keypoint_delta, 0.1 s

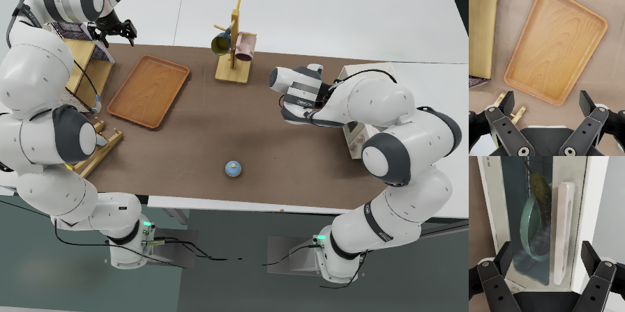R 447 904 651, 88 46 8, 46 -89 6, 80. L -405 759 771, 0 100 9, 100 -1 9, 88. Camera 1077, 1 92 40, 100 -2 0

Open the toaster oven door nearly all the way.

R509504503516468503482539497
